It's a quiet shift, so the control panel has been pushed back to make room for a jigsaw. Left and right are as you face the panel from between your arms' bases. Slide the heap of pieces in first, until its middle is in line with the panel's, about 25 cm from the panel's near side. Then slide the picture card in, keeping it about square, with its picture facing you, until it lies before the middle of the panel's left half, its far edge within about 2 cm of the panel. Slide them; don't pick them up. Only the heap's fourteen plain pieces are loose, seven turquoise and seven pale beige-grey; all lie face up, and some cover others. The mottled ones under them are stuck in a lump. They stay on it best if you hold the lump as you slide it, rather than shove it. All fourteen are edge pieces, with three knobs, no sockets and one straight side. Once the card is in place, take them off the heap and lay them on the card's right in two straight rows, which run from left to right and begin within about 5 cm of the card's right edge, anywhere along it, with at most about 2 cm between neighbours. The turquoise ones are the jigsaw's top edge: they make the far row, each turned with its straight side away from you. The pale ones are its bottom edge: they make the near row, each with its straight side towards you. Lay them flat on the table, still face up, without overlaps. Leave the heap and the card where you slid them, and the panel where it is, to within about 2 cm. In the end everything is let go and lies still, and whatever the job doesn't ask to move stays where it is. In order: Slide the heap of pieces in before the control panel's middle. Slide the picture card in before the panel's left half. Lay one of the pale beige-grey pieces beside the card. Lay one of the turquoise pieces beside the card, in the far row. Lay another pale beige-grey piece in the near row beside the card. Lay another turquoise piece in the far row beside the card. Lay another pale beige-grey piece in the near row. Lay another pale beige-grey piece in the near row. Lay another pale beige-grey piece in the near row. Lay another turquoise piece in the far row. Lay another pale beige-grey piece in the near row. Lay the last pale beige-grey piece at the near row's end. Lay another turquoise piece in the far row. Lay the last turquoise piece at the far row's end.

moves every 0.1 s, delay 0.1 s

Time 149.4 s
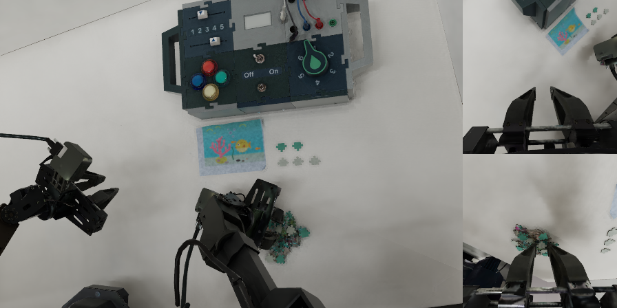C573 R460712226527595482535508594020 L385682247522595524579498438030

R498494502
R498494502
R498495501
R499497500
R499498500
hold
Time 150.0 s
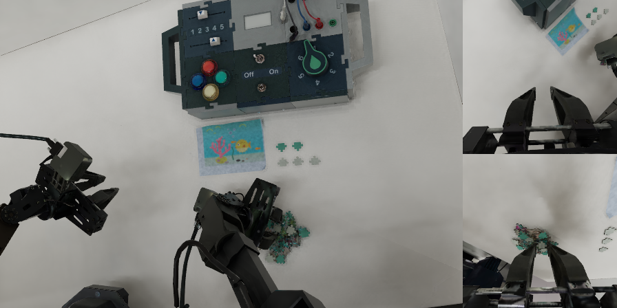C573 R460711227526595483535507594020 L385682247522595524579498438030

hold
hold
R503494504501504500500
R505488509503507500500
R512489516505513500500
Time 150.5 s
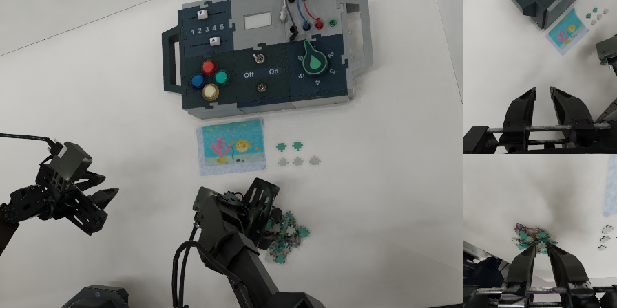C573 R460709228525596484538506592020 L385682247522595524579498438030

R517494520507517501500
R520499521507519501500
R518501522507520501500
R518503521507520501500
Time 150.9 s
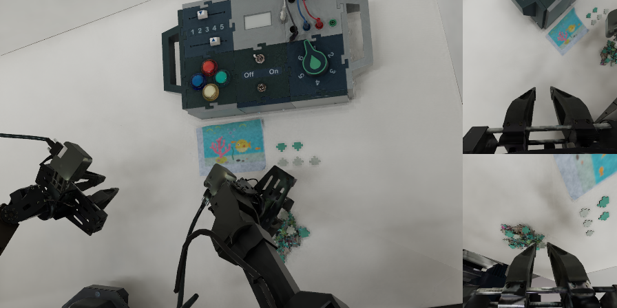C573 R466707235520597487558499581020 L385682247522595524579498438030

R518503521507519502500
R519503521507519502500
R519502521507520502500
R519502522506520502500
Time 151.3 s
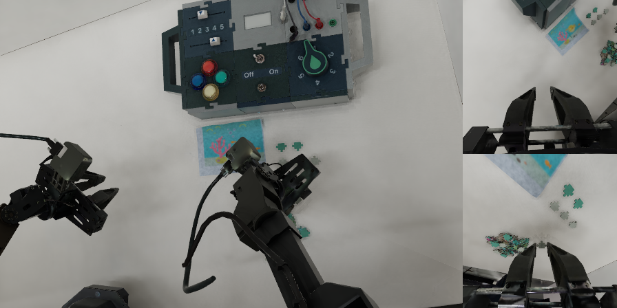C573 R472707243515599491577494564020 L385682247522595524579498438030

R518502521506520503500
R518503522506520503500
R519503521505520503500
R518503521505520503500
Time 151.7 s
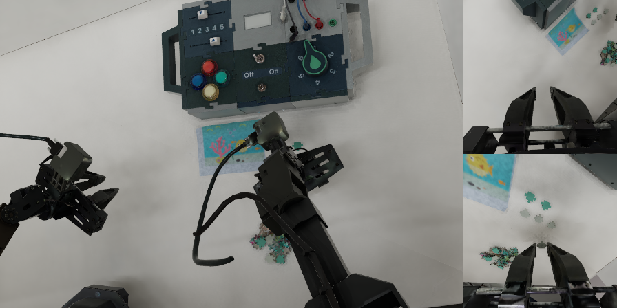C573 R478708251509599495591494542020 L385682247522595524579498438030

R517503521505520504500
R517506520504520504500
R516509517503518503500
R511508512503513502500
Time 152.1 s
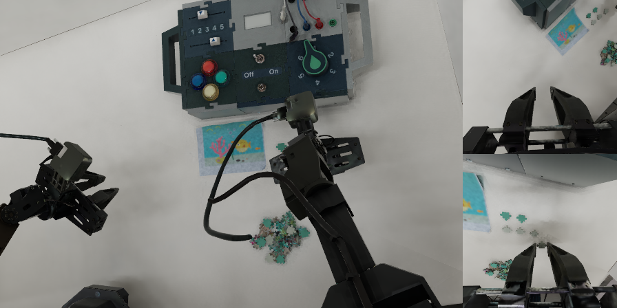C573 R484708258504600499598497518020 L385682247522595524579498438030

R506513506501509502500
R504517502500507501500
R504518500499505500500
R504514498
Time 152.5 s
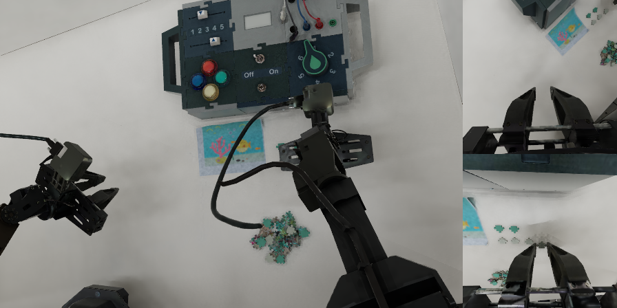C573 R485710261501600501600499508020 L385682247522595524579498438030

R502511497
R502509497
R502508497
R502508497
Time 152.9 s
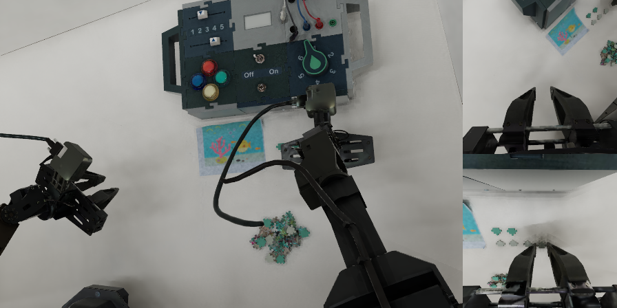C573 R486711261501600501600499507020 L385682247522595524579498438030

R502508497
R502507498
R502505499
R500502500500500500514
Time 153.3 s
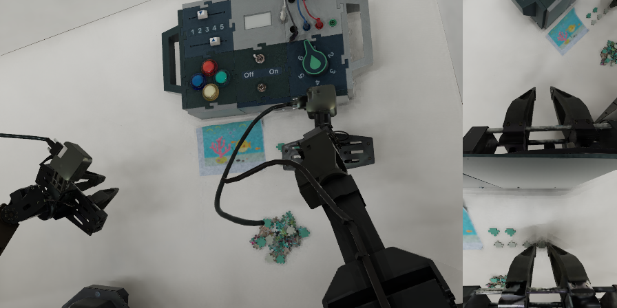C573 R486713260502600500600498507020 L385682247522595524579498438030

R500502500500500500507
R501502499
R501501500
hold
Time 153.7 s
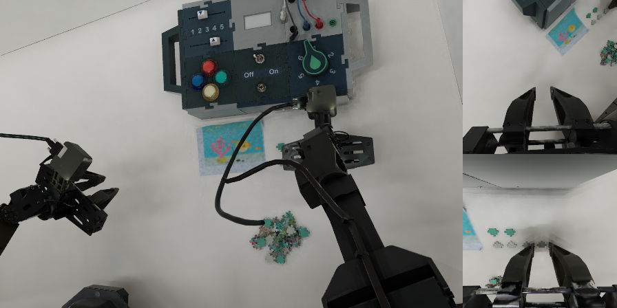C573 R486713260501600501600499507028 L385682247522595524579498438030

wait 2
R500499500
R500497499
R500493499
R500490500
R499490501
R498491503
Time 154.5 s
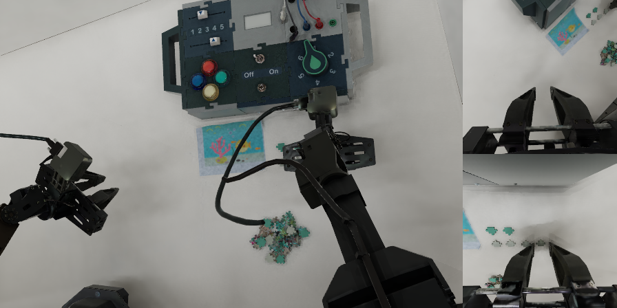C573 R486713260502600499600498507028 L385682247522595524579498438030

R498493502
R499494502
R499494502
R499494504
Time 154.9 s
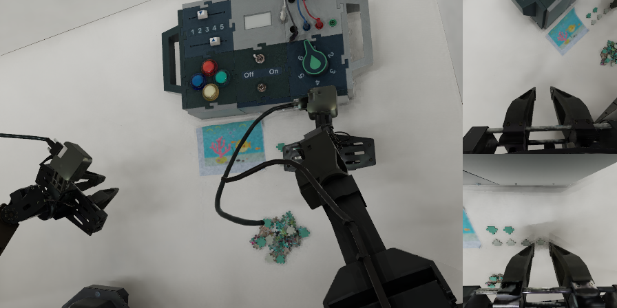C573 R486712260502600499600498507028 L385682247522595524579498438030

R499496502
R499497502
R499498501
hold
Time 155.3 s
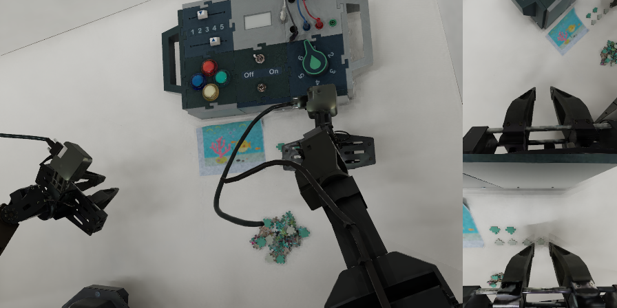C573 R486711260502600500600498507028 L385682247522595524579498438030

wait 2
R498493497500499500500
R496485495500498501500
R492486487499490501500
R488491481499482501500
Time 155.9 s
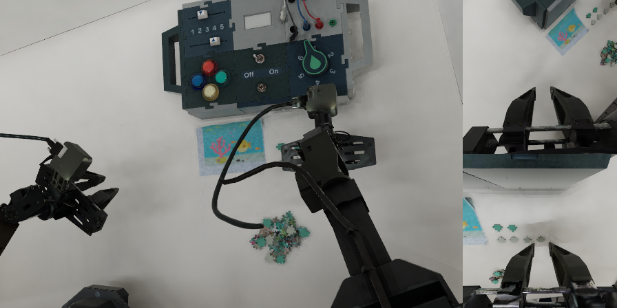C573 R486707259501600500600499510028 L385682247522595524579498438030

R485496477499478502500
R484500475499477502500
R485501476498477502500
R485502475498477502500
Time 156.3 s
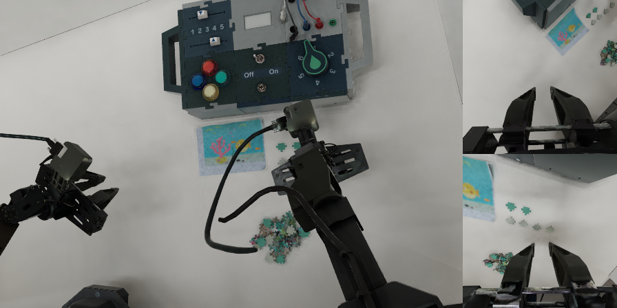C573 R482706252499600499594501534028 L385682247522595524579498438030

R485502476499478503500
R485502475499478503500
R485501476499478503500
R486502475499478503500
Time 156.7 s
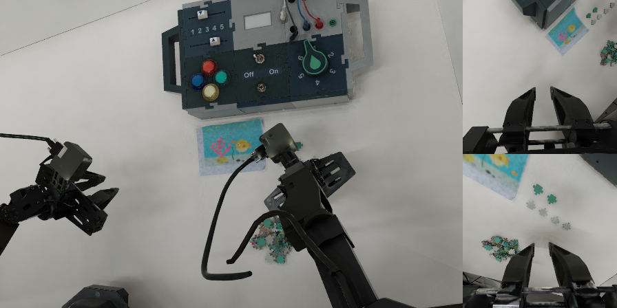C573 R477706244496600497579505561028 L385682247522595524579498438030

R485502475500478503500
R486502474500478502500
R485502474500477503500
R487502475499478503500
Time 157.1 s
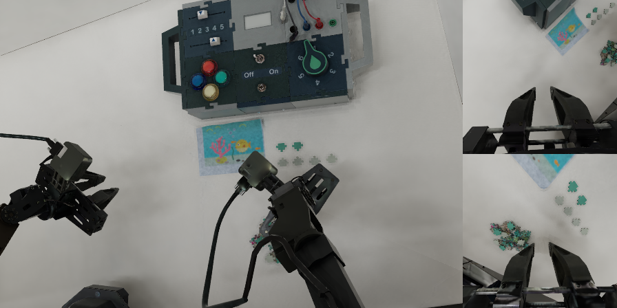C573 R472706236494600496559507580028 L385682247522595524579498438030

R491503483499485502500
R492504484499488501500
R493505485500489501500
R493504484500488501500
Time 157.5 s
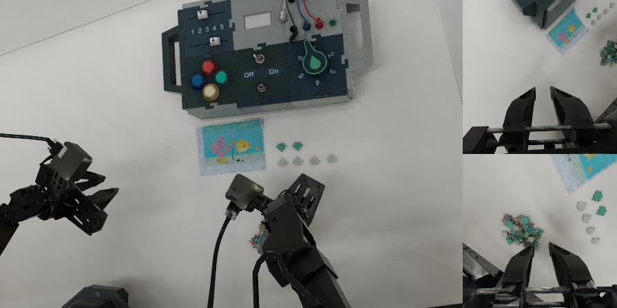C573 R469707231492600495545508589028 L385682247522595524579498438030

R493504486499489501500
R495506490499491501500
R496509491499493501500
R498511491499494500500
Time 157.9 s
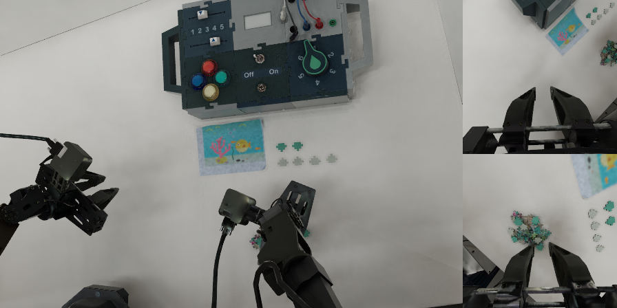C573 R467707228490599495535508593028 L385682247522595524579498438030

R498512490499494500500
R500511491499495499500
R500509493499497499500
R501508494
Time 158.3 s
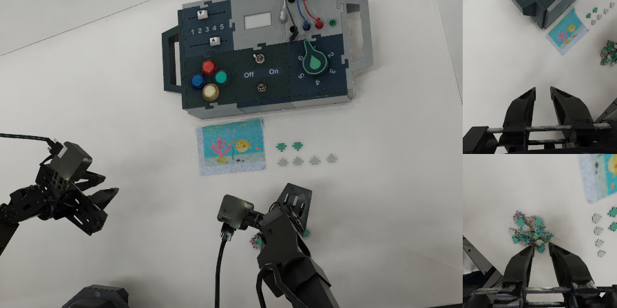C573 R466708227489599495531508595028 L385682247522595524579498438030

R501507494498498498500
R502507493498498498500
R501507494
R501505495
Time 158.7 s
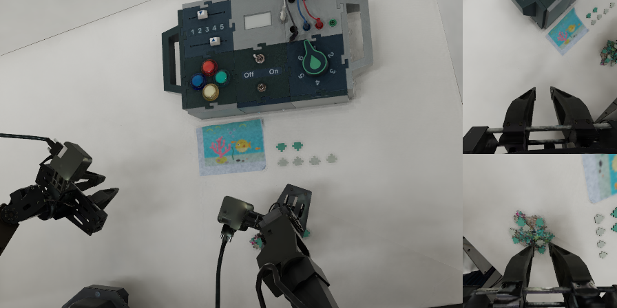C573 R466709227490599494530508595028 L385682247522595524579498438030

R501503497
R501502499
hold
hold
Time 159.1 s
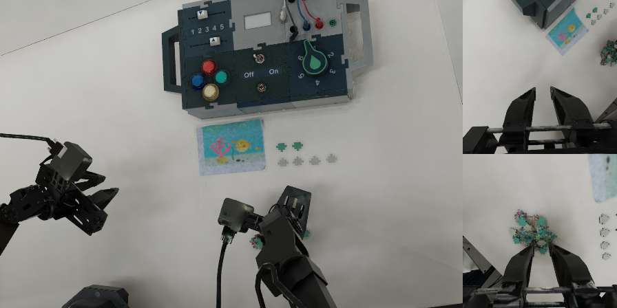C573 R466710226491599493529509595028 L385682247522595524579498438030

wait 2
R499501500
R499503500
R500504500
R499504500
R499503501
R500503501
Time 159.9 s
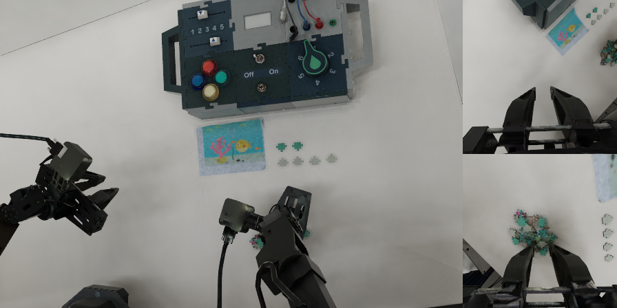C573 R466711226491599493529509595028 L385682247522595524579498438030

hold
hold
hold
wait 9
R500500501500501500487
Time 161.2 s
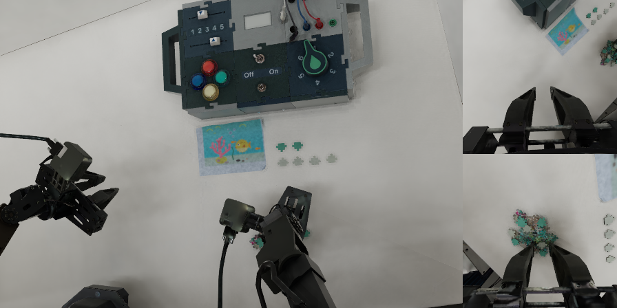C573 R466712226491599493529509595028 L385682247522595524579498438030

R500500501500501500487
R500500500500501500493
R500500501500501500495
R500500500500500500495
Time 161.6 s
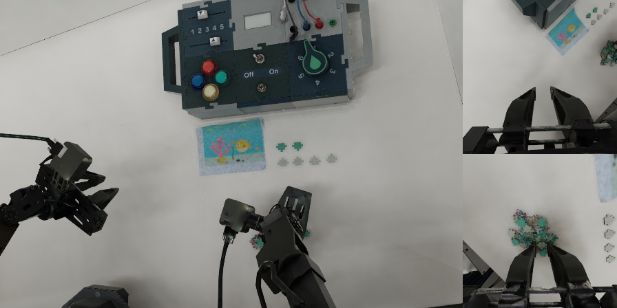C573 R466712226491599493529509595020 L385682247522595524579498438030

R500500500500500500495
R499499500500501500505
R500497500
R499495500
R499493501
R499493502
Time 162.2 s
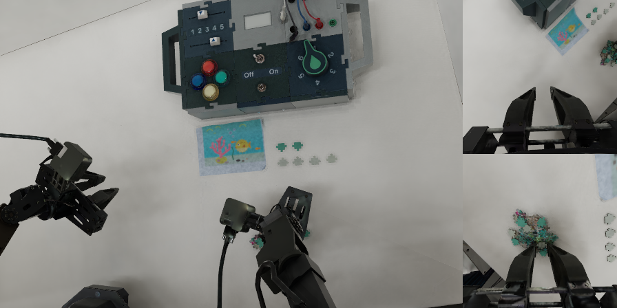C573 R467712225492599492530510595020 L385682247522595524579498438030

R499494502
R498495502
R499496502
R499496502
R499496502
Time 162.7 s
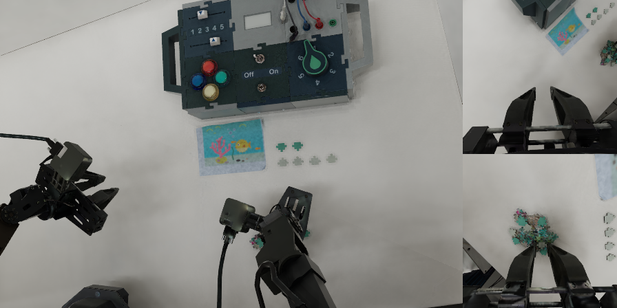C573 R466711225492599493530510595020 L385682247522595524579498438030

R499497501
hold
hold
hold
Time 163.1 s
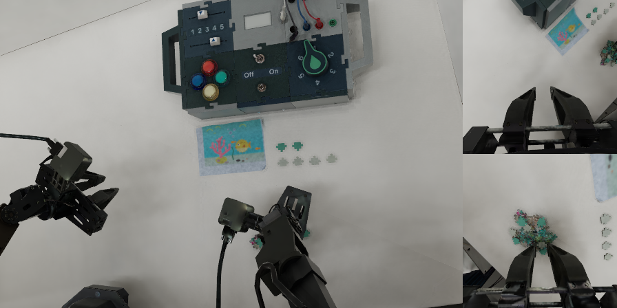C573 R466710226491599493530509595020 L385682247522595524579498438030

hold
R500494500
R500489500
R501491501502476502500
R500496500504453504500
R500499500505440505500
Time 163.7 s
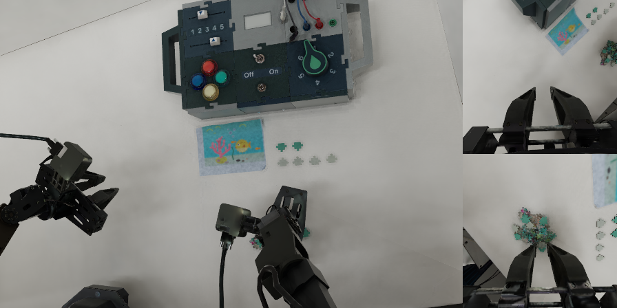C573 R466708226491599494502507600020 L385682247522595524579498438030

R500500500505439504500
R500500499506439505500
R500500500506438505500
R506499506504454502500
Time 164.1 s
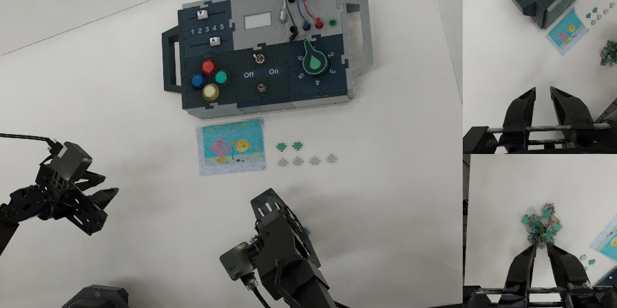C573 R466707226490599495429497570020 L385682247522595524579498438030

R514499513503470499500
R521499524503480499500
R525500531503484499500
R523501531502487499500
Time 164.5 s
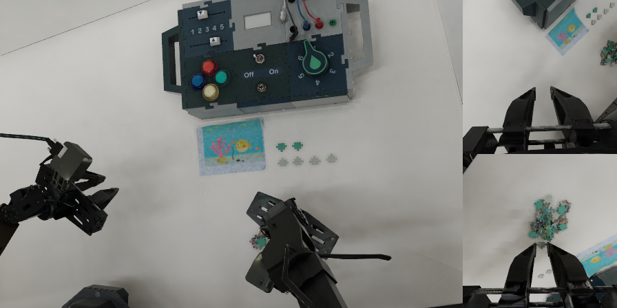C573 R472707233492600497410495543020 L385682247522595524579498438030

R523503530501487499500
R524505529501487498500
R526506530501487498500
R527506531501487498500
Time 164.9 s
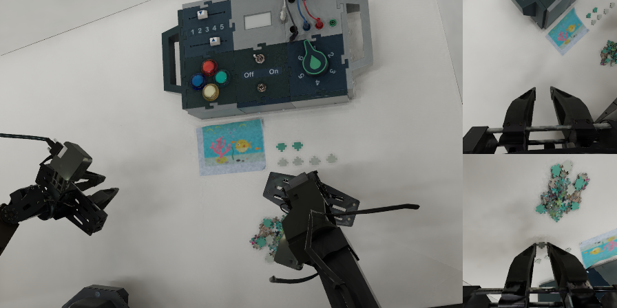C573 R479706243494600499404494529020 L385682247522595524579498438030

R528506530500486498500
R526506529500486498500
R523509526500486498500
R519511522500487498500
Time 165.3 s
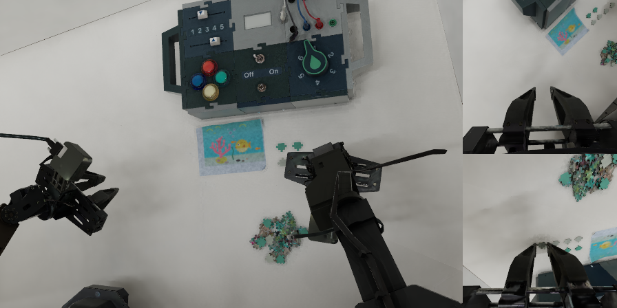C573 R489707256496600501400496509020 L385682247522595524579498438030

R516510517500488498500
R511509510499492499500
R507511505499493499500
R505515501499494499500
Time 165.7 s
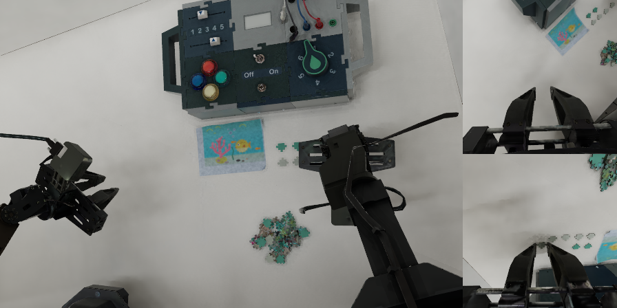C573 R493709261497600502400497497020 L385682247522595524579498438030

R503514501500494499500
R502511500500496499500
R501507500
R501505499
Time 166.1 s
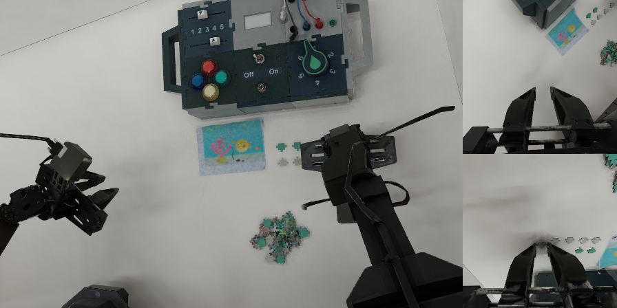C573 R493712261498600503400498493020 L385682247522595524579498438030

R502504499
R501505499
R501506498
R501504499
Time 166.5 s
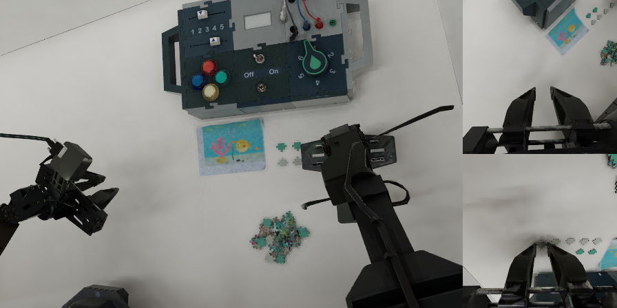C573 R494713261498600502400498492020 L385682247522595524579498438030

R501503499
R500502500499500500514
R501502499499500500507
hold
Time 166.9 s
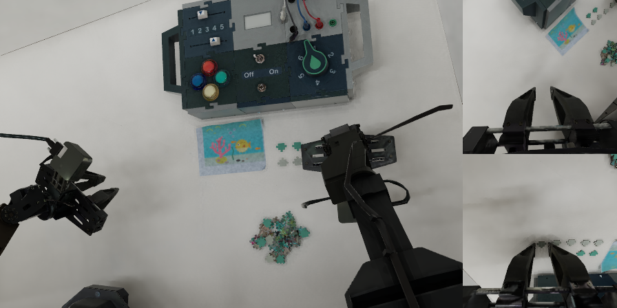C573 R494714261498600502400498492029 L385682247522595524579498438030

hold
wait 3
R500498500
R499497499
R500493500
